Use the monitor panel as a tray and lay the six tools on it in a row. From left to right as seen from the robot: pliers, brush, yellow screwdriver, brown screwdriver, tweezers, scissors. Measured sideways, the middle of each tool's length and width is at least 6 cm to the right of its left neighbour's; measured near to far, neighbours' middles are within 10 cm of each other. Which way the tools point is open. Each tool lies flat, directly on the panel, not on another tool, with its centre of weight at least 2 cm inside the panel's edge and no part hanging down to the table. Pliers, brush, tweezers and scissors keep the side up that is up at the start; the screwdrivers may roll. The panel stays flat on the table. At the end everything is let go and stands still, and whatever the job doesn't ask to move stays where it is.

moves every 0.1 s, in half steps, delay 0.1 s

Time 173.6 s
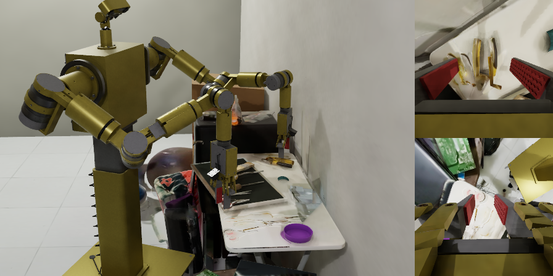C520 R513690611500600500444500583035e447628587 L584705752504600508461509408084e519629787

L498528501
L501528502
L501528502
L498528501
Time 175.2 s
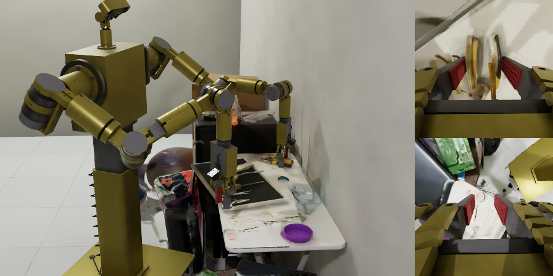C520 R513690611500600500444500583035e447628587 L584713753503600509461509408058e518632787

L501472497
L502472499
L500472500
L500472500
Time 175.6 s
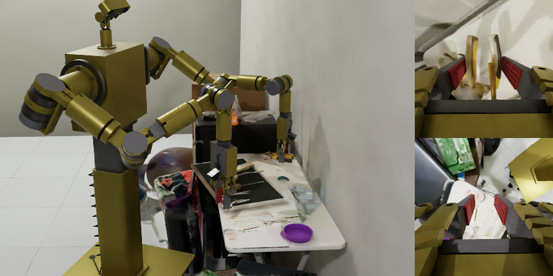C520 R513690611500600500444500583035e447628587 L584707753504600509461509408058e519630787

L502478499
L502490499
hold
hold
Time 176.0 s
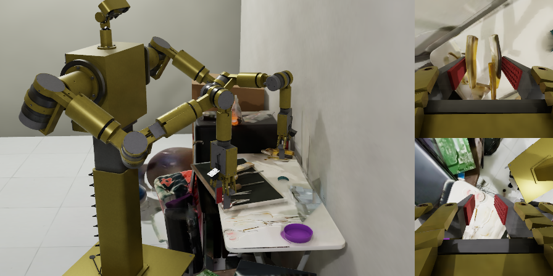C520 R513690611500600500444500583035e447628587 L584704753504600509461509408058e519629787

hold
L494500496e499504496
L481500488502494499490e493516492
L465500481502488499490e484530486
L450500473502482499490e476544481
